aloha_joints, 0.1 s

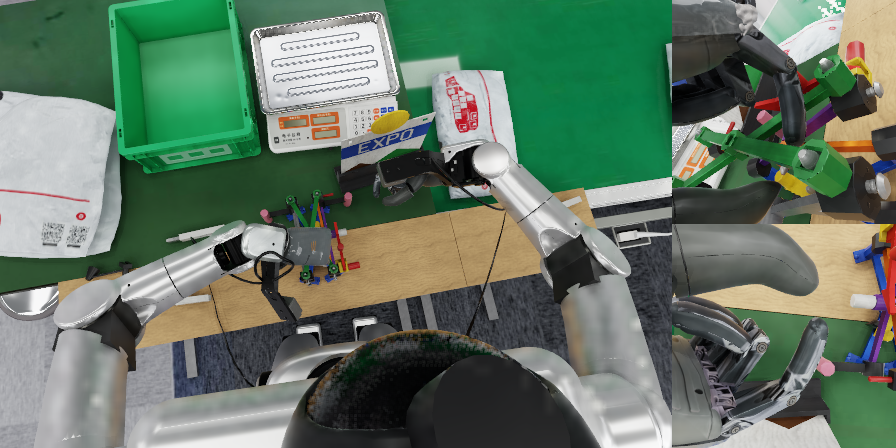R joints -49 -26 51 -71 -27 55 16, 376 -110 207, -70 55 -45, 69 38 -61, 19, tips 65 141 101, 66 141 131, 26 100 80, 23 99 84, 8 124 87. L joints -52 18 -80 -88 -72 -22 -38, 280 56 121, 14 -2 -99, 13 99 0, 23, tips 39 -134 110, 22 -136 145, -11 -109 87, -17 -111 85, -26 -133 88. Camera 155 10 1008, 22 -3 -98, -13 -99 0
[-0.908, 0.323, -1.398, -1.529, -1.253, -0.387, -0.665, 0.22, 0.039, -0.134, 0.110, 0.022, -0.136, 0.145, -0.011, -0.109, 0.087, -0.017, -0.111, 0.085, -0.026, -0.133, 0.088, -0.864, -0.458, 0.889, -1.247, -0.470, 0.953, 0.283, 0.18, 0.065, 0.141, 0.101, 0.066, 0.141, 0.131, 0.026, 0.100, 0.080, 0.023, 0.099, 0.084, 0.008, 0.124, 0.087]

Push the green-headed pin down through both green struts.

[-0.913, 0.328, -1.392, -1.552, -1.249, -0.408, -0.666, 0.26, 0.039, -0.134, 0.110, 0.022, -0.135, 0.145, -0.011, -0.109, 0.087, -0.017, -0.111, 0.085, -0.026, -0.133, 0.088, -0.864, -0.458, 0.889, -1.247, -0.470, 0.953, 0.283, 0.21, 0.064, 0.142, 0.100, 0.066, 0.140, 0.131, 0.026, 0.100, 0.080, 0.023, 0.099, 0.084, 0.008, 0.124, 0.087]
